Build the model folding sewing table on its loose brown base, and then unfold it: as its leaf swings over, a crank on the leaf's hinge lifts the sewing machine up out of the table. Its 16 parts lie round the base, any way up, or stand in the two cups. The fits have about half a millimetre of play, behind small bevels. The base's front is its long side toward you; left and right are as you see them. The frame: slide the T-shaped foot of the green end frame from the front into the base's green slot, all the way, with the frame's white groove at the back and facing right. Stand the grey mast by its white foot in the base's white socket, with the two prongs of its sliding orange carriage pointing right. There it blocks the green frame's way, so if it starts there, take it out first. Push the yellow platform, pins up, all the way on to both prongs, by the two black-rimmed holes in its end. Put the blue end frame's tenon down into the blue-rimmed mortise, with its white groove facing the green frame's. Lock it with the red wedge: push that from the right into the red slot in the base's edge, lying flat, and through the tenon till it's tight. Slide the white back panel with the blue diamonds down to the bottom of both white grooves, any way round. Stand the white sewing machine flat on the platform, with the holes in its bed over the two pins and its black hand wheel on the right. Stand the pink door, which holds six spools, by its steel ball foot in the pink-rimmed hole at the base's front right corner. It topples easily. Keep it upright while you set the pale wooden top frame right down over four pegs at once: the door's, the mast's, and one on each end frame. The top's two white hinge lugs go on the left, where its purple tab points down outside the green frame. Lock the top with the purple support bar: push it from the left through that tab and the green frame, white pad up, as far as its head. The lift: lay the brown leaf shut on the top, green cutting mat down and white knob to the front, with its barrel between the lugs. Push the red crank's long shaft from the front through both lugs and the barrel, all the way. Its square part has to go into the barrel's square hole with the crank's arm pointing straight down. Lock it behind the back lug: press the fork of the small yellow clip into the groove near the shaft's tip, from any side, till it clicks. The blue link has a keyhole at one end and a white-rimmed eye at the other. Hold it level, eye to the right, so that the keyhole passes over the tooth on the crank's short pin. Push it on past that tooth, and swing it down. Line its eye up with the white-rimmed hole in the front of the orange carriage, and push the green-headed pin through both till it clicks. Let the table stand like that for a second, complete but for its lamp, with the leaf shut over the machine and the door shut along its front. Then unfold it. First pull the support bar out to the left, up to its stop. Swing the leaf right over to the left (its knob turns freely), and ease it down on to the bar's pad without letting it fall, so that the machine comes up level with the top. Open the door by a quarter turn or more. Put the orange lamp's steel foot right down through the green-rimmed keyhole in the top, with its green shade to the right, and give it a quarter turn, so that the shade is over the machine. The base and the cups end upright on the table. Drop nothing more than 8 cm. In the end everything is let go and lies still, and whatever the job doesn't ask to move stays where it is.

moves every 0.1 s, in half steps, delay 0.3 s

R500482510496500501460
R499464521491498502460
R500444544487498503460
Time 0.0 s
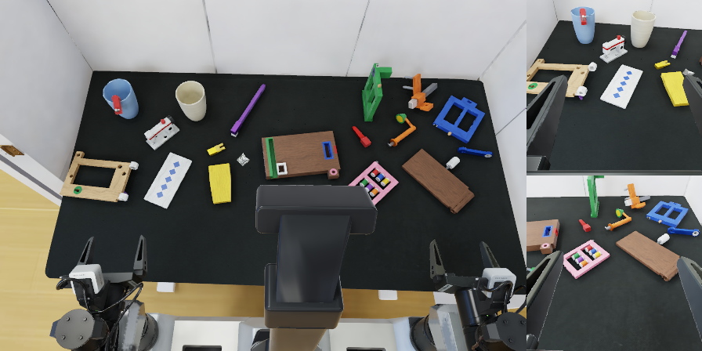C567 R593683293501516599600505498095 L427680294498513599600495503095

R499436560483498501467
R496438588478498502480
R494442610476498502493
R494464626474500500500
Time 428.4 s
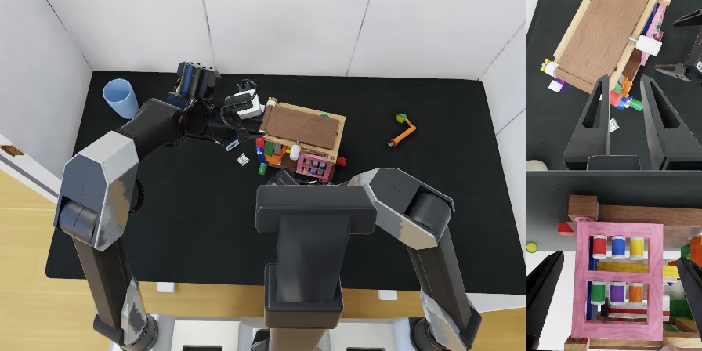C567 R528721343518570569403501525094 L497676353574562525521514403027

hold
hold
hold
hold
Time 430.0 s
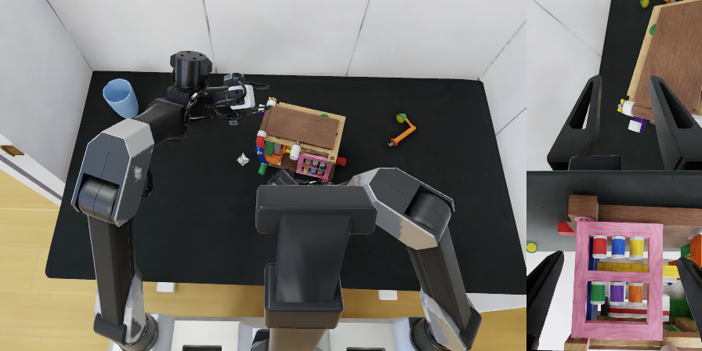C567 R527721343518570569403501525094 L500675376589529534509562422041

L452582526553510499500
L449590513550510501500
L452590501545510502500
L455590492544508503500
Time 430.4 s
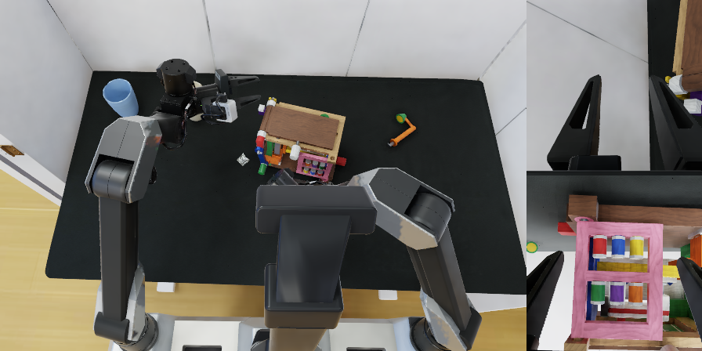C567 R527721343518570569403501525094 L492684384594510533506589456041

L467584485537508504500
L477578485531506503500
L501554492520504502500
L519538498511502501500
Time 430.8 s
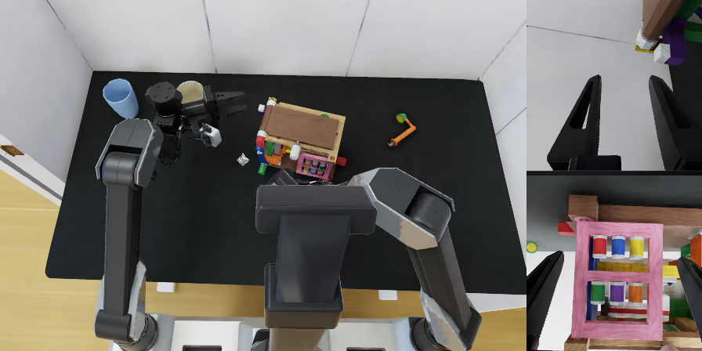C567 R527721343518570569403501525094 L484699382596500528503600491041

L517518499
L510506500
hold
hold
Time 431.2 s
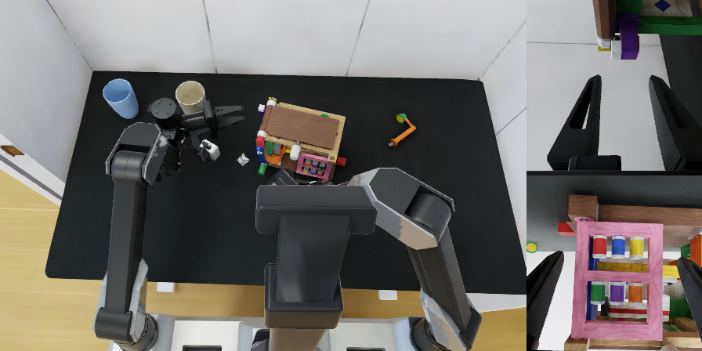C567 R527721343518570569403501525094 L486706381597499526502600498041

hold
hold
hold
hold
hold
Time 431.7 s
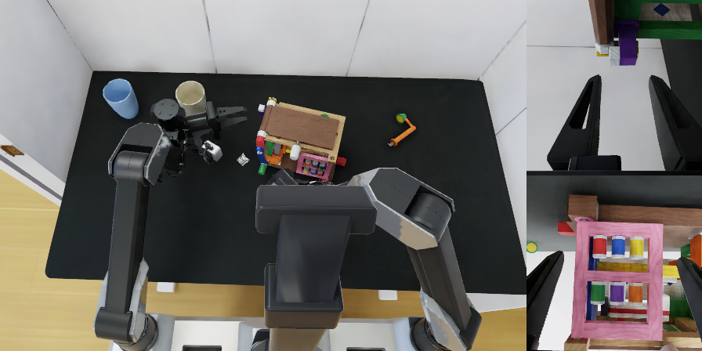C567 R527721343518570569403501525094 L486705381597498526502600499041

L517500505500498500500
L531500506501496502500
L531500500
L527498499
L521498504
L519500505
